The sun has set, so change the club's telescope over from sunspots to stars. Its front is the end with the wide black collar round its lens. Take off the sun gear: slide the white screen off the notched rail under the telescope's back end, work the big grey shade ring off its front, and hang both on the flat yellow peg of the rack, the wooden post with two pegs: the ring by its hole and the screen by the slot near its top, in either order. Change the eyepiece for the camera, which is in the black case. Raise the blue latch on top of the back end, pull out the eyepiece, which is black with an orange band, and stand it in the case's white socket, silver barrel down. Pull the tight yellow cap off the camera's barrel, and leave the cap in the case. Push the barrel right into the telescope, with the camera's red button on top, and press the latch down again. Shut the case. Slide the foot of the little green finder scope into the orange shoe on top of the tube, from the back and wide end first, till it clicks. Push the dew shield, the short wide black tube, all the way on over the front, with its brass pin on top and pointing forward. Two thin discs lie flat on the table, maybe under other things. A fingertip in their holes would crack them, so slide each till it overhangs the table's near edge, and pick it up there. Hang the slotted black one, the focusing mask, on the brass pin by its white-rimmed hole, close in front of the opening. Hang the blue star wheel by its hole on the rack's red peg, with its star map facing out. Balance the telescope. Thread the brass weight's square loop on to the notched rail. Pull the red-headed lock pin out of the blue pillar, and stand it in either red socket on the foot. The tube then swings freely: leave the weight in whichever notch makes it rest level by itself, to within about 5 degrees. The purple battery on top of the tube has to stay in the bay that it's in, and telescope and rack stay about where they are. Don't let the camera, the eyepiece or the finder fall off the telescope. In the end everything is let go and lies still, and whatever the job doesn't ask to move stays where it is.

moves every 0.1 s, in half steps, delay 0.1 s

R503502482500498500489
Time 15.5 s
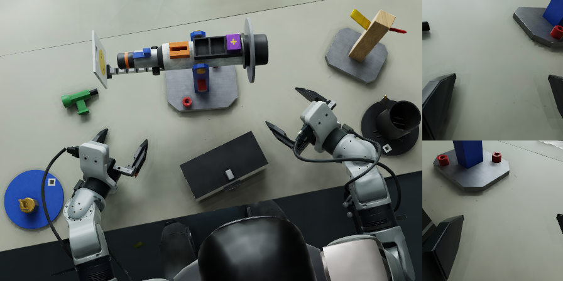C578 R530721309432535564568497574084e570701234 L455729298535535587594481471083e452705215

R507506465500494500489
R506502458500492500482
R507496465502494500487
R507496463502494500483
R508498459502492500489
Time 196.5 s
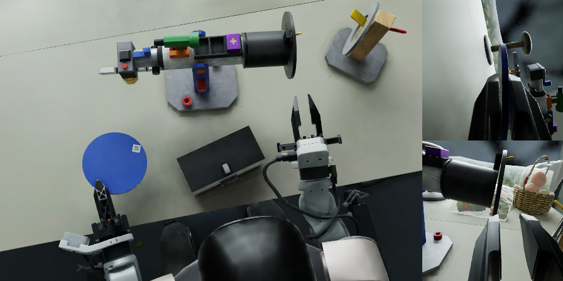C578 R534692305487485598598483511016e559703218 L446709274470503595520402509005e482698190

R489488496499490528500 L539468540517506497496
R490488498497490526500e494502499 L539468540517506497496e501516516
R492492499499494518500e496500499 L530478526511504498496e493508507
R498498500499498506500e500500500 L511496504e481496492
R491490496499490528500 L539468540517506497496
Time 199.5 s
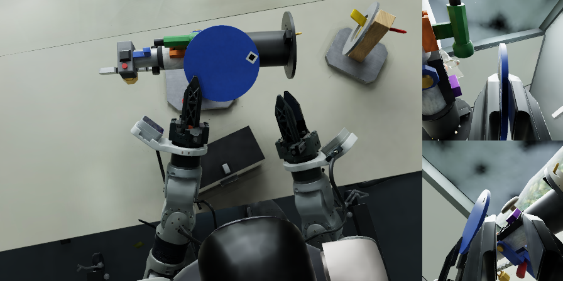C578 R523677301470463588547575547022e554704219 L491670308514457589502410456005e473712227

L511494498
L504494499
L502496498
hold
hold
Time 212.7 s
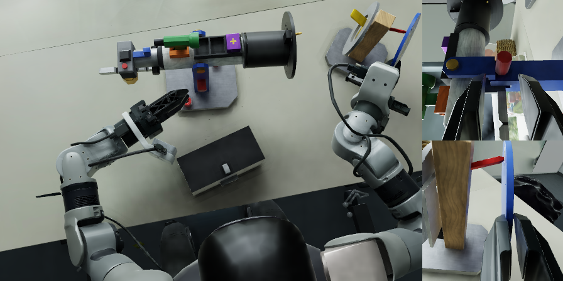C578 R579700324554518582584478450005e581688249 L485702312582501557498600501028e446696245

R502500488493496503496
R498500487491496504496
R498500489493498505496
R499500496
hold
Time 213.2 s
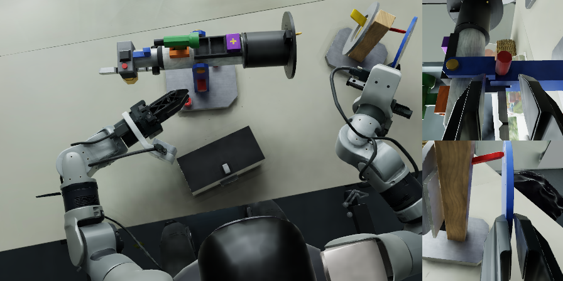C578 R578700322551523583586478454005e582686247 L485702312582501557498600501028e446696245

hold
R502500498
hold
hold
hold
R498500502
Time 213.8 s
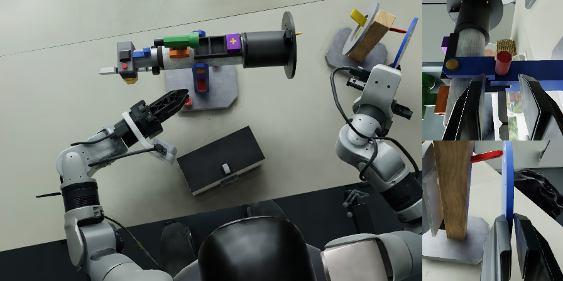C578 R578700322551523583586478453005e582686248 L485702312582501557498600501028e446696245

R495502503
R493504505
R491510504
R489510506
R489510506
R488510508
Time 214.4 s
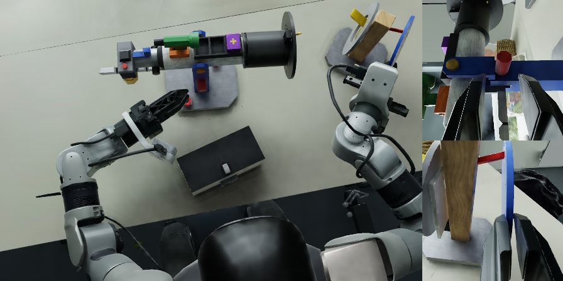C578 R576701324551523583586478453005e581688249 L485702312582502557498600501028e446696245

R491510506
R489510506
R488512508
R486512510
R500500500500500500496
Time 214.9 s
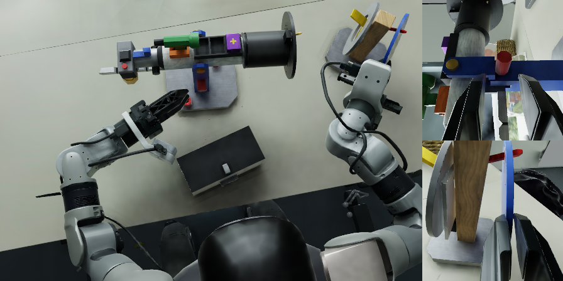C578 R574702325552523582585478452005e579689251 L485702312582502557498600501028e446696245

R500500500
hold
hold
hold
hold
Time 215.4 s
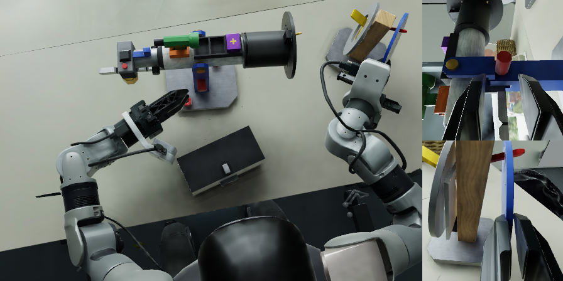C578 R575702325552523582585478452005e579689251 L485702312582502557498600501028e446696245

R495506503
R491510504498498498496
R491510504
R500500500500500500496
R500500500
hold
